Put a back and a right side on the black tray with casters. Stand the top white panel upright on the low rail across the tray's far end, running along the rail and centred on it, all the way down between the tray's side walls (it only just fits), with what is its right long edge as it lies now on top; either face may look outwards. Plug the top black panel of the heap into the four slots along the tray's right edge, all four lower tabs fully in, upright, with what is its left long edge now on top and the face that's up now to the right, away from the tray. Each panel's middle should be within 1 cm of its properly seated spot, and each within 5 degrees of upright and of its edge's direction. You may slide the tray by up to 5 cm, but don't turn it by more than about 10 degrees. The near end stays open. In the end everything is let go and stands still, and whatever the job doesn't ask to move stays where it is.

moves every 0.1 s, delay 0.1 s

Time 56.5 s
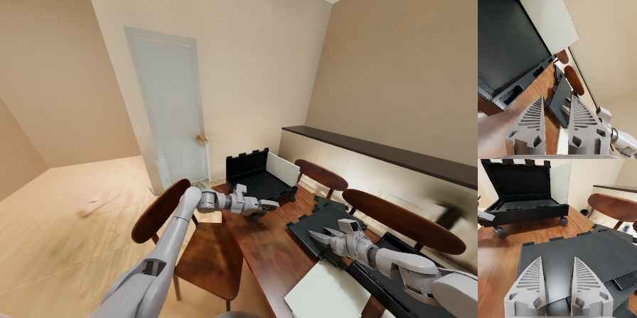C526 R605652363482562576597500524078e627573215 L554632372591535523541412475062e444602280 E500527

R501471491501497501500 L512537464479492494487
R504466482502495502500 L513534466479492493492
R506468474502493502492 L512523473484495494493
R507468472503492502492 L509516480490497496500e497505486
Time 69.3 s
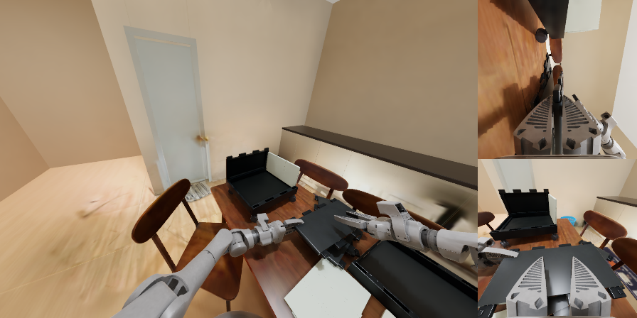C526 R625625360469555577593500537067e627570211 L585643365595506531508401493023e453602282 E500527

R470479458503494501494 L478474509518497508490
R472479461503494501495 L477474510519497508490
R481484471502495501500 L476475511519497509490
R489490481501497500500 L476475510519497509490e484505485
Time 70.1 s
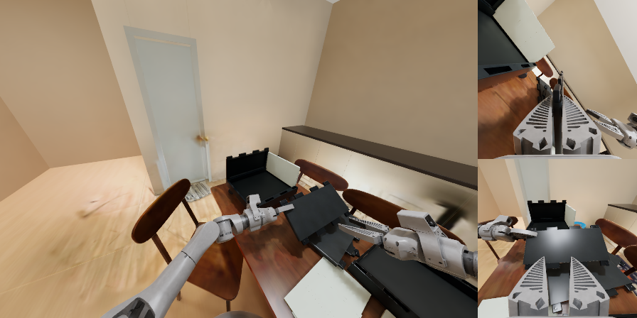C526 R612615343461551576589501545061e620566195 L568622373591510541533423446023e437605271 E500527

L477474509519498510490
L477475508519498509490
L476475508519498509490
L477474507519499510490
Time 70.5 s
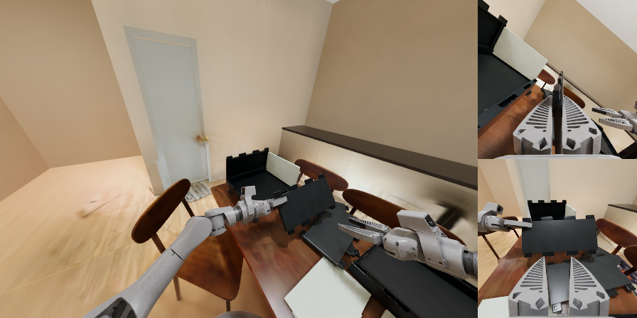C526 R612615343461551576589500545061e620566195 L559612376588512547545445430023e429603271 E500527

L477474507519500510490
L477474508519500510490
L477474508519499510490e481490500
L477473507519499510490e481490500
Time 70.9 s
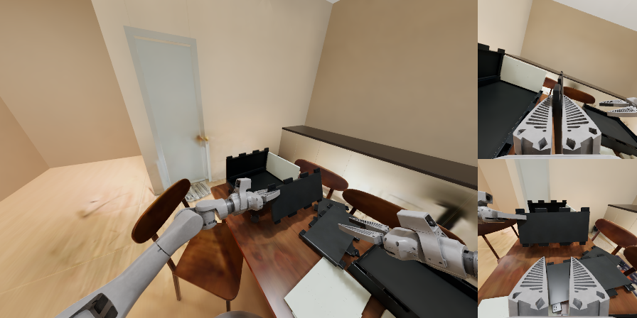C526 R612615343461551577589500545061e620566195 L550604379586513550552472419023e421598272 E500527

L478473507518499510490
L479475507518500510490
L484480505514500507490
L489486504509500504490
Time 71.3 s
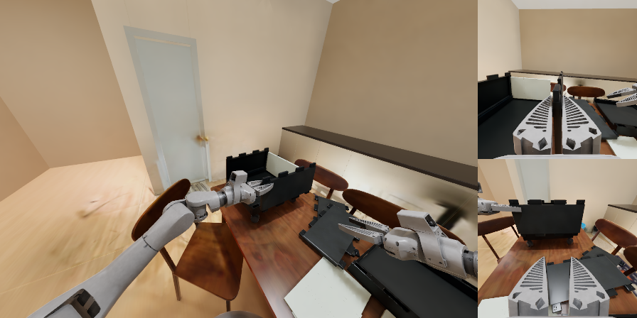C526 R612615343461551577589500545061e620566195 L542595382584512554554498416023e414594272 E500527

L495492501504500501490
L498494501
L499496500
L499496500
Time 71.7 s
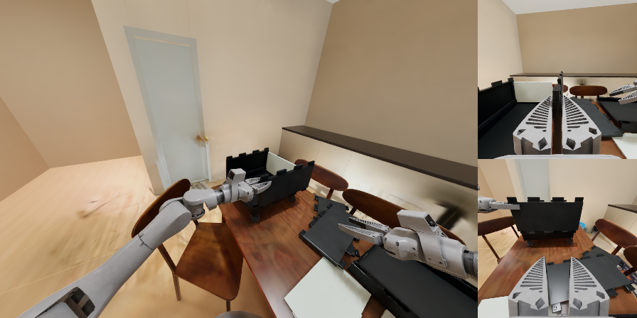C526 R612615343461551577589500545061e620566195 L541594382583512554554501416023e413593272 E500527

L499496500
L499496500
hold
hold
hold
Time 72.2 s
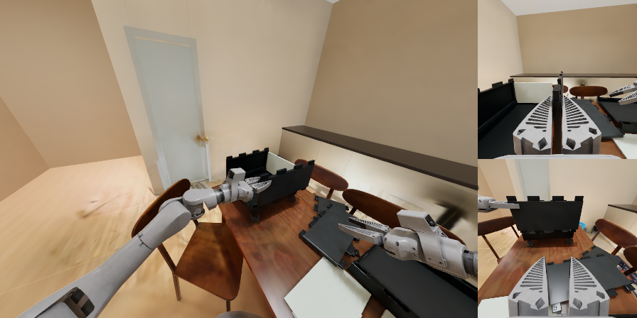C526 R612615343461551577589500545061e620566195 L541593382583511554554501416023e413593272 E500527

hold
L499501502
L497503504500499500490
L493507510500497500490
L489511515500496500490
L488512516500496500490
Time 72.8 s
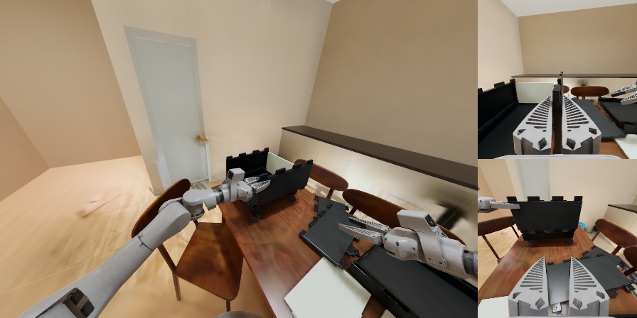C526 R612615343461551577589500545061e620566195 L539595384582511556556502417023e413593272 E500527

L489511515500496500490
L493509512
L495508509
L497506505
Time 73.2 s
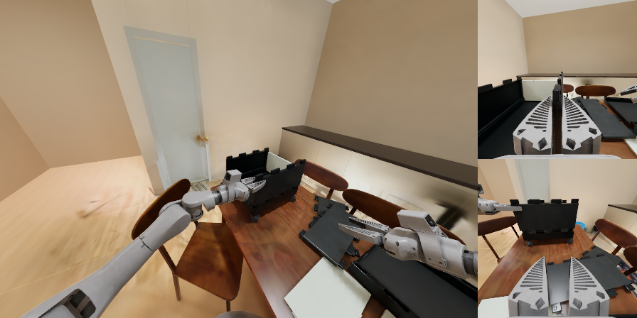C526 R612615343461551577589500545061e620566195 L535598389580511559559502419023e413594271 E500527

L499504503
L500502502
L501501502
hold
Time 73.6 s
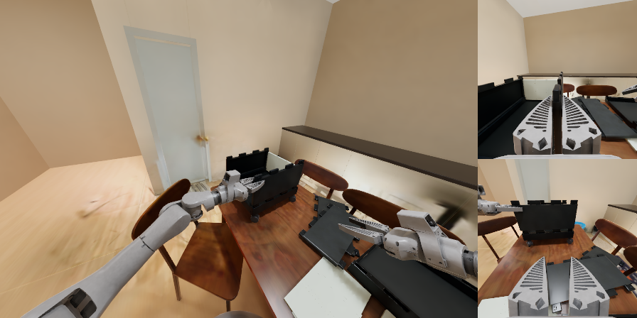C526 R612615343461551577589500545061e620566195 L535598390580510559559502419023e413594272 E500527

L501502501
L500503501
hold
hold
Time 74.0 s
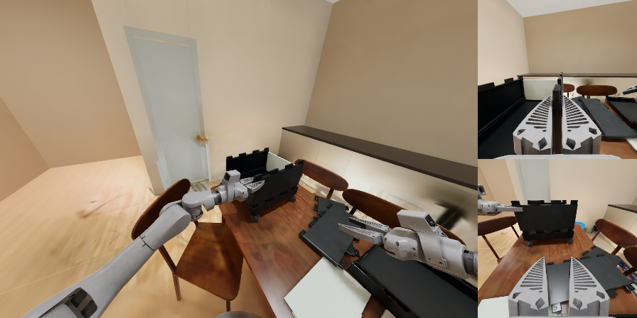C526 R612615343461551577589500545061e620566195 L535599390580511559559502420023e413594272 E500527

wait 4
L501501500
L501502499
L501502500
L501504500
L500505500
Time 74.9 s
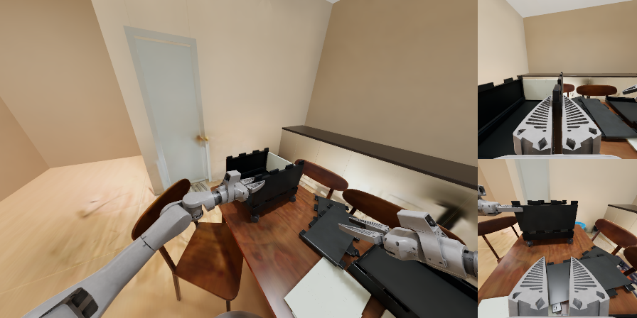C526 R612615343461551577589500545061e620566195 L535599390580510559559502419023e414594272 E500527

L500505500
L500506499
L500507499
L500508499
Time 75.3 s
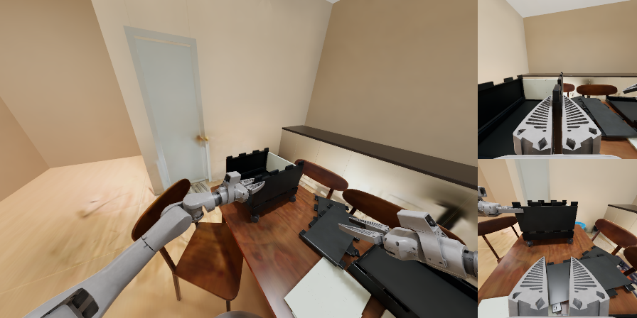C526 R612615343461551577589500545061e620566195 L535601390580510559559502419023e414594272 E500527

L500509500
L500509500
L500508500
L500507499
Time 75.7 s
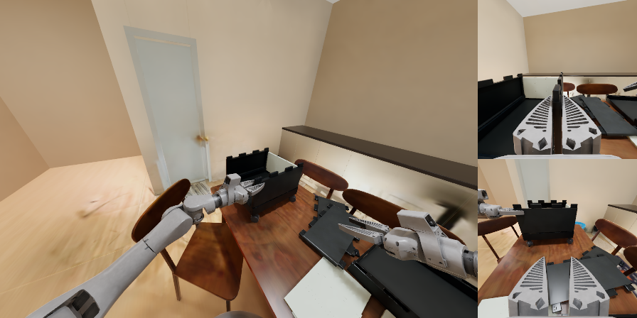C526 R612615343461551577589500545061e620566195 L535604390580510559559502419023e414595271 E500527

L500506499
L500505499
L500504499
L500503499
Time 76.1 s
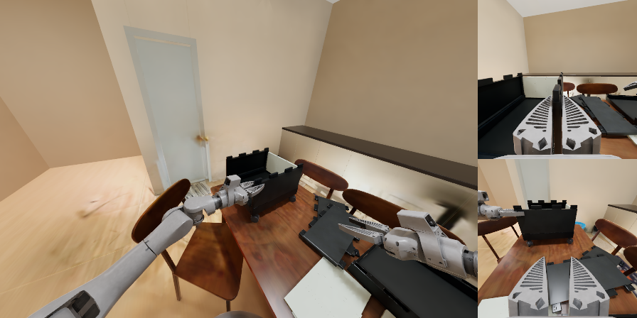C526 R612615343461551577589500545061e620566195 L535605390580510559559502419023e415595271 E500527

L500503499
L500503499
L500503499
L500503500
L500502500
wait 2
L500501500500499499523
L500501500500499499523
L500501500500500500520
L499499502
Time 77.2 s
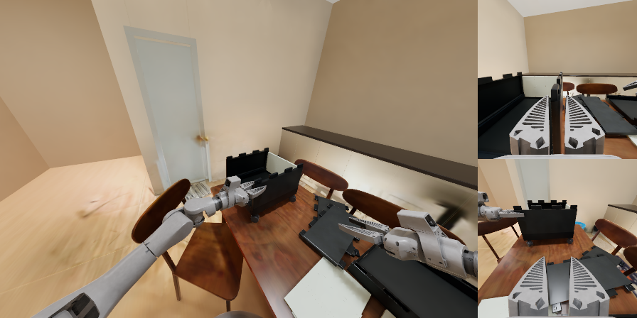C526 R612615343461551577589500545061e620566195 L536606389580510559559501420043e415596271 E500527

hold
hold
hold
L497500498
L495499496
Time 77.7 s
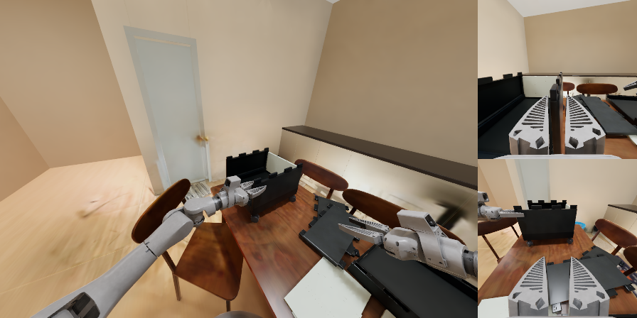C526 R612615343461551577589500545061e620566195 L535606390580510559560502420043e414595270 E500527

L489497491
L484496487
L482498484
L481498482
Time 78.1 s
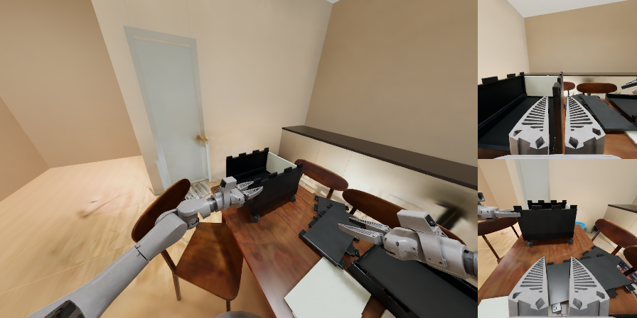C526 R612615343461551577589500545061e620566195 L529605386580510560560502420043e410594265 E500527

L480498481
L480498481
L477493481
L474488481
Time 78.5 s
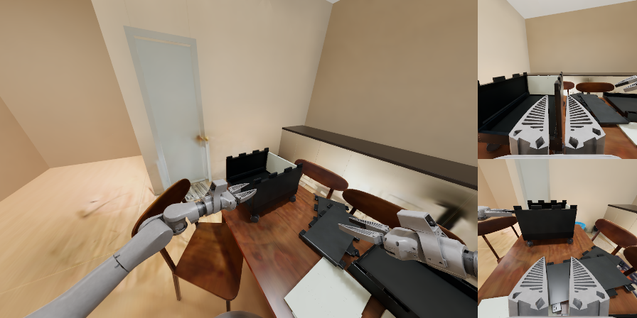C526 R612615343461551577589500545061e620566195 L519603380579510560560502420043e403590257 E500527

L473485482
L473484482
L481489486
L490495489e495496487
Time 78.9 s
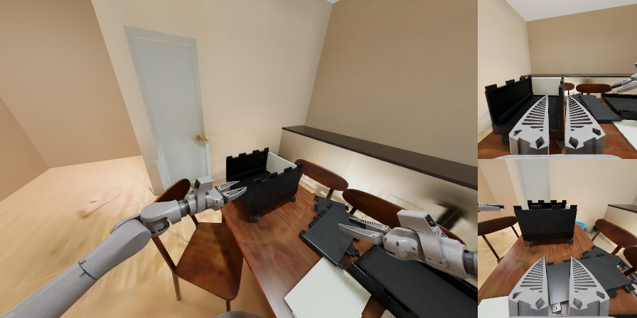C526 R612615343461551577589500545061e620566195 L508597375579510560560502420043e397585250 E500527

L497497494e500501493
L501500496
L502500498
L502499498
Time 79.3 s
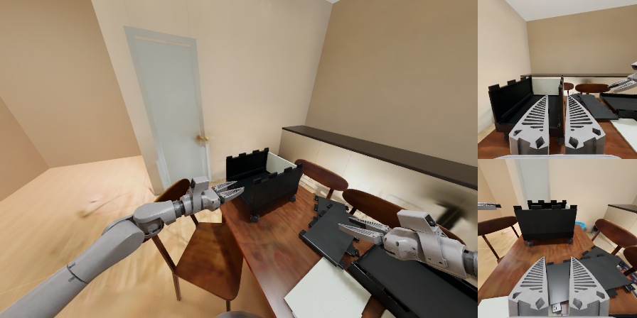C526 R612615343461551577589500545061e620566195 L507596373580510560560502420043e396584248 E500527

L502499498
L501499498
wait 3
R497505501499499500495
R494509502497499499495
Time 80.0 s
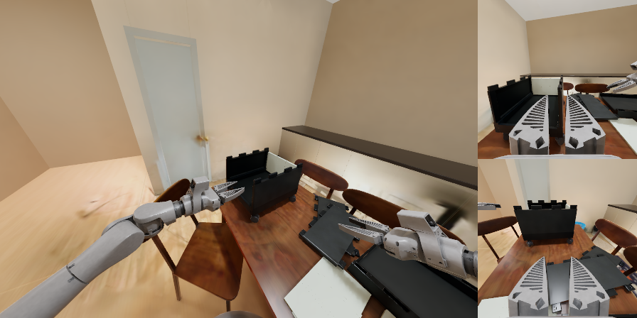C526 R612615343461551576589500546058e621566196 L507596373580510559560502420043e396584248 E500527

R486521503494497497486
R478530505492496495488
R473535506491495495483
R472535506490494495489
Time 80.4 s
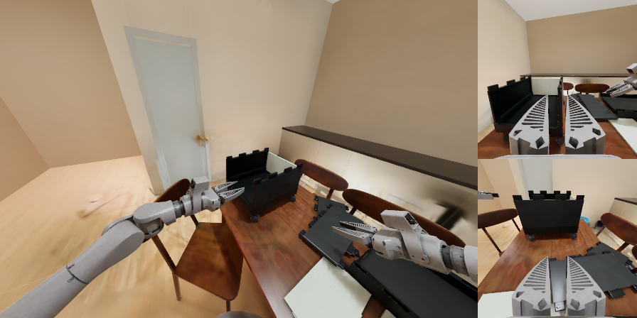C526 R605625345461561569587500549037e625565202 L507596373580510559560502420043e396584248 E500527

R473534507490494494483
R472533508491494494488
R471533508491494495484
R473532509491494495490
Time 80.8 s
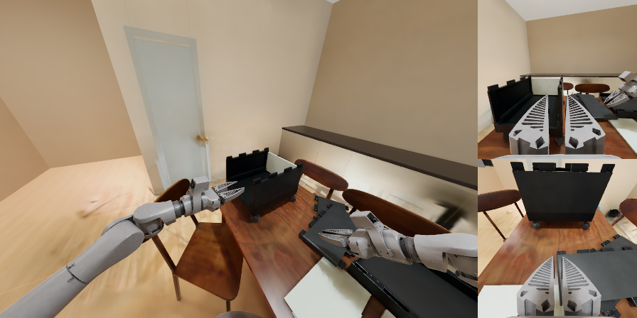C526 R594640347461573557583500556013e631563214 L507596373580510559560502420043e396584248 E500527

R478529509492495495487
R483526508494496496492
R491521506497498498500
R497516505
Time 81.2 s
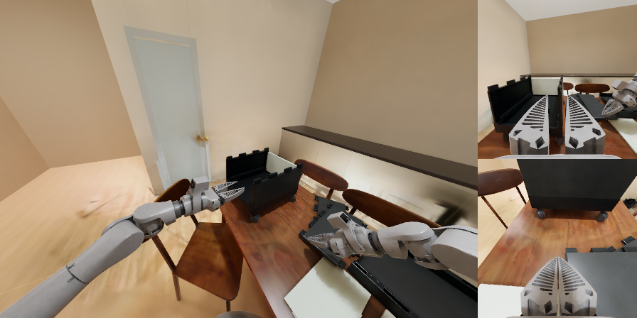C526 R587652348463579548579501561000e635562226 L507596373580510559560502420043e396584248 E500527

R499515503e498510505
R500515502e497512503
R502512506
R501514505
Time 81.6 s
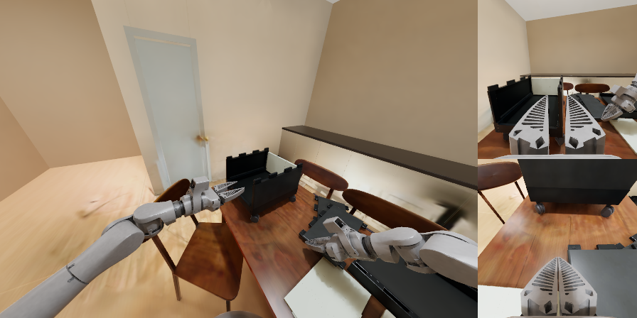C526 R586658348462579547580502561000e634564228 L507596373580510559559502420043e396584248 E500527

R505510505
R509505507e496512503
R511503507e495515502
R513499509
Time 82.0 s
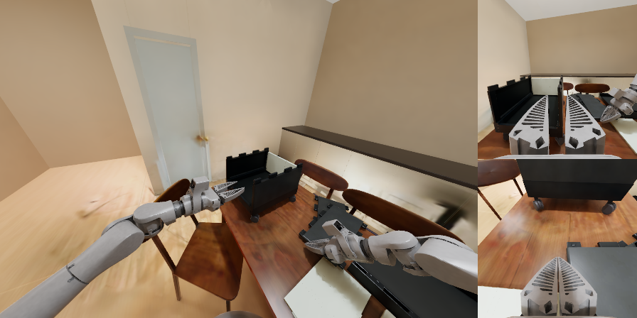C526 R589662350462579548579501561000e634566229 L507596373580510559559502420043e396584248 E500527

R514500508
R513502506
R514501507e497509505
R514501506e496510505
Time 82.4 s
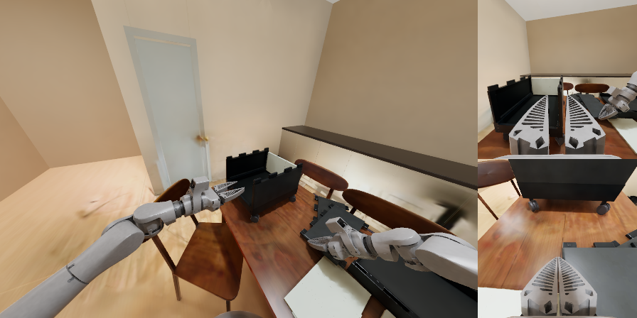C526 R593661352462579548579501561000e633568230 L507596373580510559559502420043e396584248 E500527

R515501507
R514501506
R514502506
R514502506e497508507
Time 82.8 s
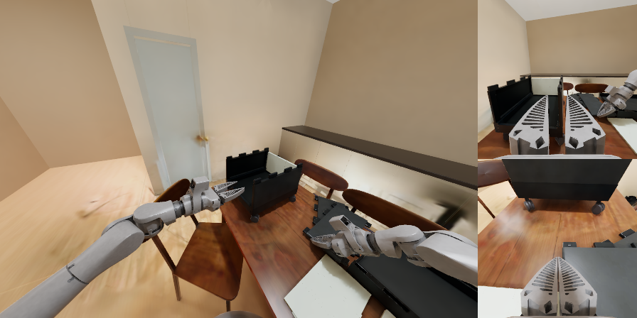C526 R598661355462579548580501561000e633571231 L507596373580510559559502420043e396584248 E500527

R514502506e497510506
R514501507
R511501505
R508501503
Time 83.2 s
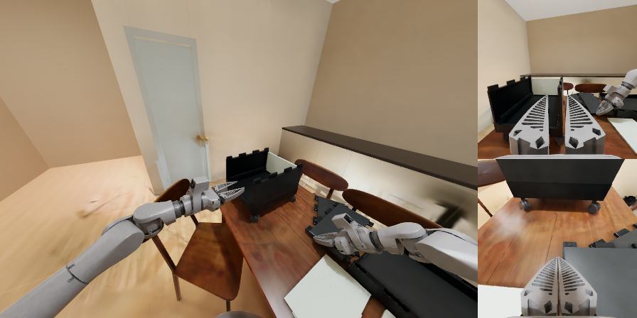C526 R603661357462579548580501560000e632572233 L507596373580510559559502420043e396584248 E500527

R503498501
R500495500e497506500
R498486498e497505498
R495478498
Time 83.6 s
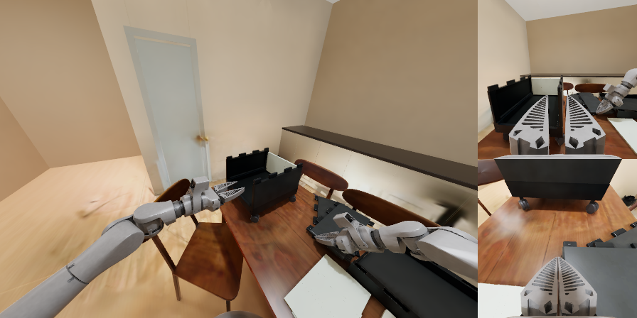C526 R603658358463579549580501560000e632572232 L507596373580510559559502420043e396584248 E500527

R494477495
R494478492
R499472487503502503500
R505467483506504506500
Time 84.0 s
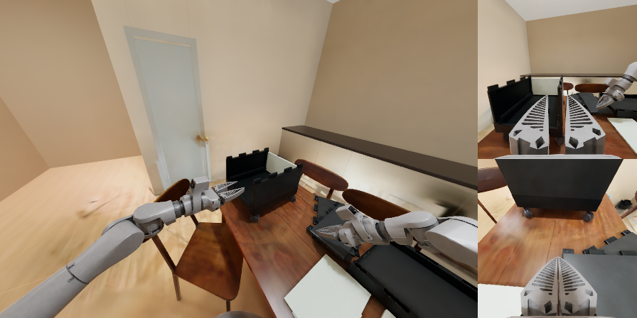C526 R602645357462577552580499560000e631572227 L507596373580510559560502420043e396584248 E500527

R510470477507506507500
R512468478509506507500
R512467478510506507500
R514465479510507507500
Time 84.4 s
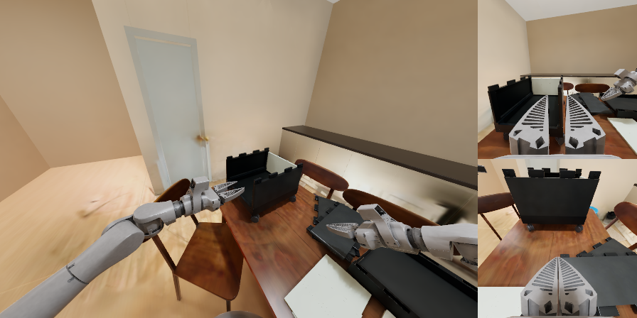C526 R607629350460565565585499553000e625575212 L507596373580510559559502420043e396584248 E500527

R513466481510506507500
R511467482509506507500
R508475487507504506500
R504485492504502504500
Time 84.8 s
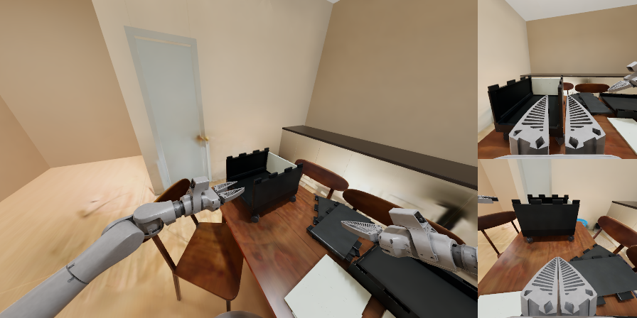C526 R613616344461553575589499547000e617577200 L507596373580510559559502420043e396584248 E500527

R501493496502501502500
R499497499
R498499500
R498499500
